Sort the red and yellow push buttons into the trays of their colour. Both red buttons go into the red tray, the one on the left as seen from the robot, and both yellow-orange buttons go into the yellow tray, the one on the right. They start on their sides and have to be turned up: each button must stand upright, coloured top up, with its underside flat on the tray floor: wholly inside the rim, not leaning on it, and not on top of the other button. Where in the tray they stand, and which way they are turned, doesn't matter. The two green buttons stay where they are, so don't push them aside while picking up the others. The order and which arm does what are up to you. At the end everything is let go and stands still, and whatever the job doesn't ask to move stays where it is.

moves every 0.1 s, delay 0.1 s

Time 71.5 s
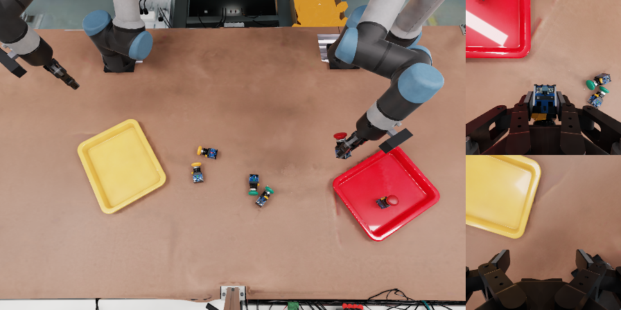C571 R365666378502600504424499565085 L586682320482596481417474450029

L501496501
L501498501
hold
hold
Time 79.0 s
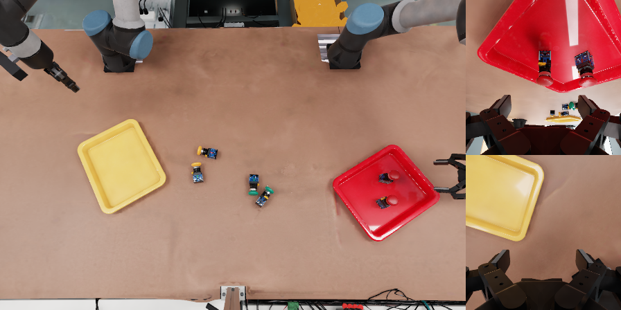C571 R365667374501600502422499563085 L665702306427566519475502403085

R516522439491486507500
R524527431489484507500
R533532425488482508500
R543536421487481508500
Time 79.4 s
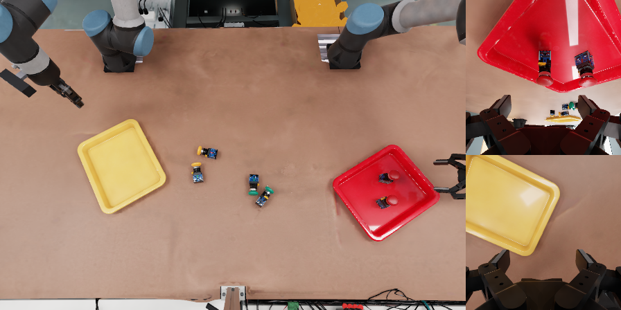C571 R369672360495600495416499554085 L665702306427566520475502403085

R554541419486479508500
R566545420484478507500
R577548424483478507500
R588551430482477506500
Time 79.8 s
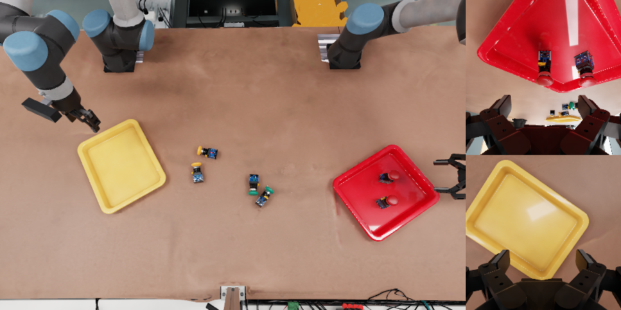C571 R380681340491598482408499539085 L666702306427566519475502403085

R597553439482478506500
R604555449482478505500
R609556461482478504500
R611556472482479502500
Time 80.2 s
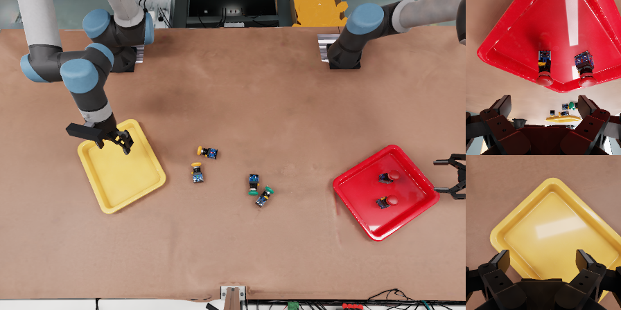C571 R402693324491593465402499522085 L666702306427566519475502403085

R611555484482479501500
R608553494483480500500
R602550504484482500500
R595546511486483500500
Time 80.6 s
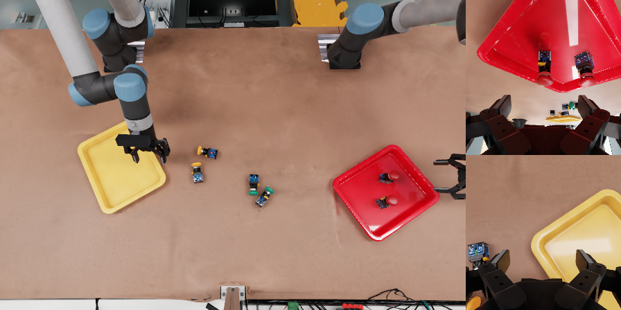C571 R429706318497587450400499504085 L666702306427566519475502403085

R585542517487485499500
R574537520489487499500
R562532521490489499500
R549526519492491499500
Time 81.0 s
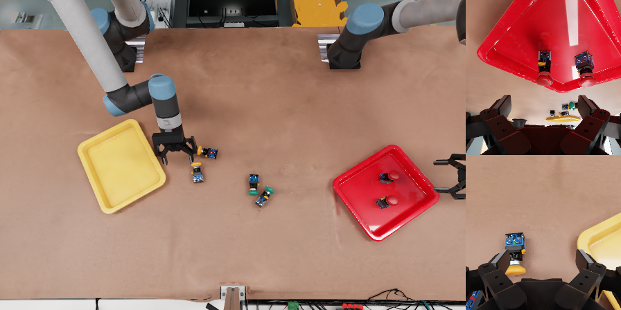C571 R450716321505581441400500491085 L666702306427566519475502403085

R535519515495494499500
R522513511497496499500
R512508507
R506505504
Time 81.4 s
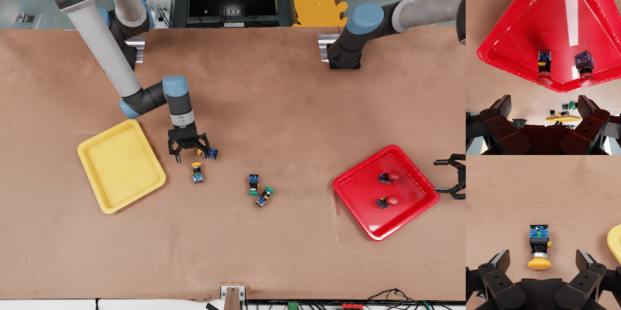C571 R460720324509577437401500486085 L666702306427566519475502403085

R503504502
R501503502
R501503501
R500502501
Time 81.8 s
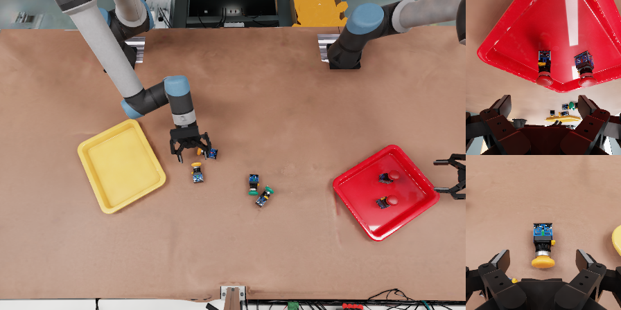C571 R461721325510577437401500485085 L666702306427566519475502403085

hold
hold
hold
hold
R500502495500500500473
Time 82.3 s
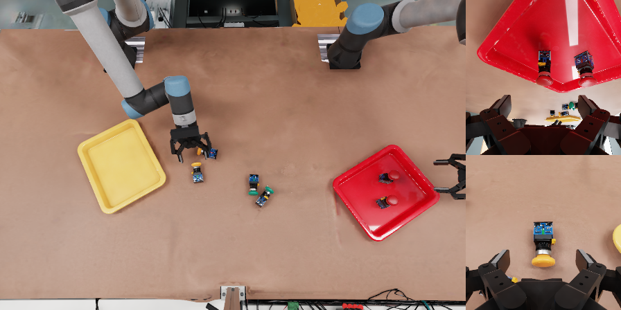C571 R461722325510577437401500485085 L666702306427566519475502403085

R501506490500499501473
R501509485499499501473
R502511482
R502512480499500500484
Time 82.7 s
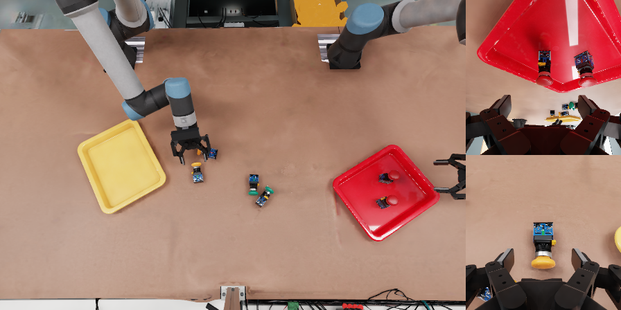C571 R461723324510577437401500484067 L666702306427566519475502403085

R502513479
R503513479
R503514479
R503514479
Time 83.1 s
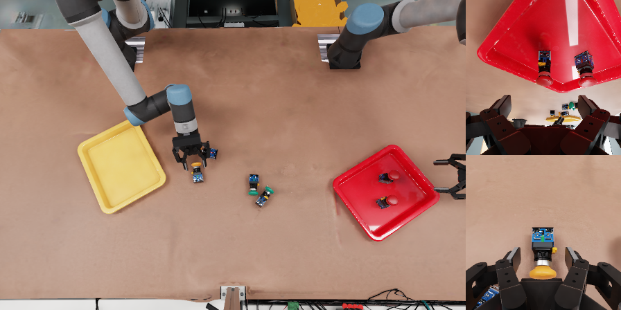C571 R462726320510577437401500484058 L666702306427566519475502403085

R503514479
R502513480
R502512481
R501509484500500500460
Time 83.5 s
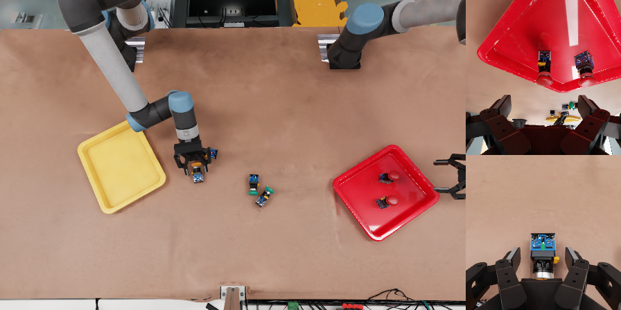C571 R463730315510577437401500484058 L666702306427566519475502403085

R501507487500500500460
R501504491500500500460
R500502494
R500501496500500500460
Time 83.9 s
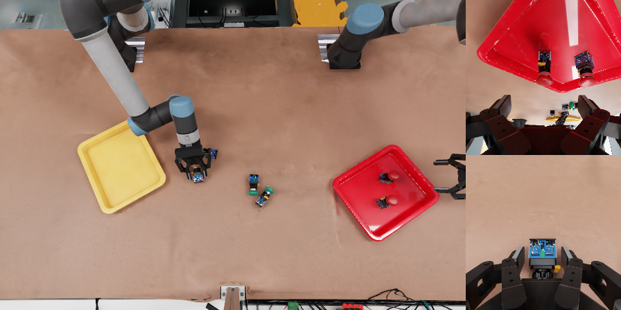C571 R463732312510577437401500484042 L666702306427566519475502403085

R499500497500500500463
R499498498500500500464
R499496499500500500464
R500484500
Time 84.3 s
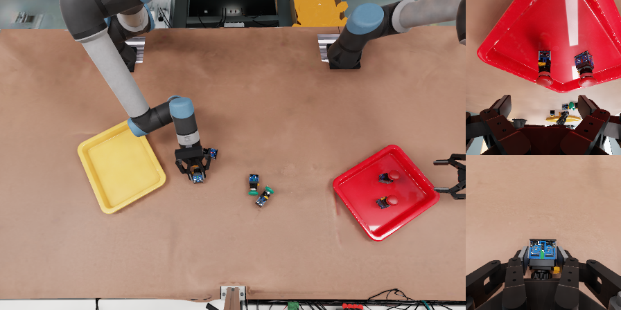C571 R463732312510577437401500484036 L666702306427566519475502403085

R500473500
R494457500502503497490
R488446501505507494490
R475444502508512490490
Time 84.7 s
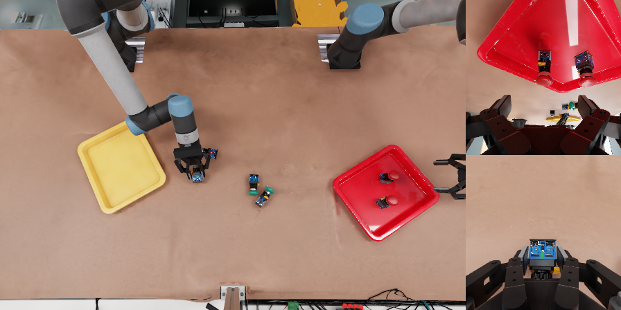C571 R463727311510577437401500485036 L666702306427566519475502403085

R464445504512516487490
R455449505514519484490
R450451506515521483490
R447453507516522482490
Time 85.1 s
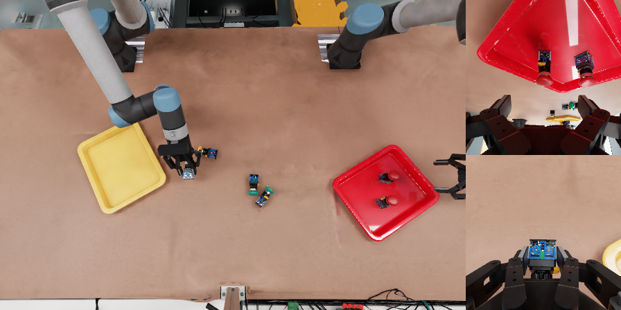C571 R455715312510582443401511497036 L666702306427566519475502403085

R446454507516523481490
R445454507517523481490
R445454507517523481490
R448456507517523481490
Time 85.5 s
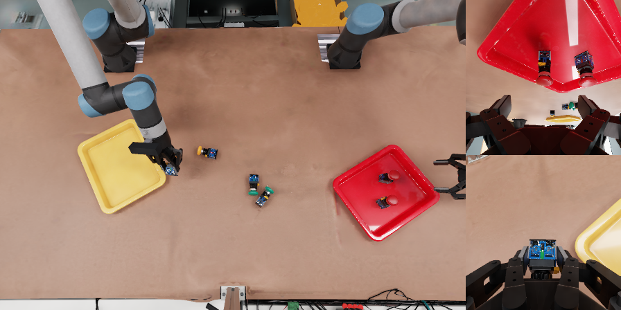C571 R442704313514587453405525518036 L666702306427566519475502403085

R451458507517523481490
R464468505512518486490
R476477504508512490490
R487485503504507494490
